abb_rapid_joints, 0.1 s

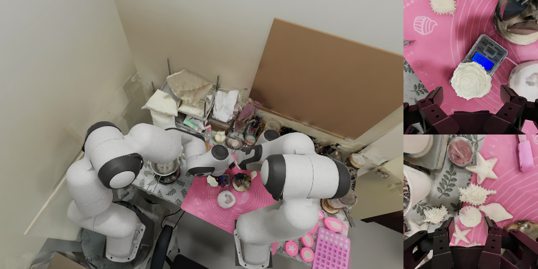R joints 8 1 -11 -165 2 165 43, 351 -331 48, 0 0 -100, -100 6 0, 44. L joints -13 18 -43 -138 24 149 -71, 252 -111 71, 0 0 -100, -77 -64 0, 85. Camera -113 -44 1244, 46 1 -89, 5 -100 2
T_ROB_R: MoveAbsJ [8.5,1.0,-11.5,-164.5,1.8,165.5,43.3], vmax, fine, tool0;
T_ROB_R: g_MoveTo 44.4;
T_ROB_L: MoveAbsJ [-13.3,17.7,-43.1,-138.3,23.6,149.1,-70.6], vmax, fine, tool0;
T_ROB_L: g_MoveTo 85.0;

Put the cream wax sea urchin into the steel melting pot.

T_ROB_R: MoveAbsJ [9.0,5.1,-9.8,-163.1,5.4,168.0,42.0], vmax, fine, tool0;
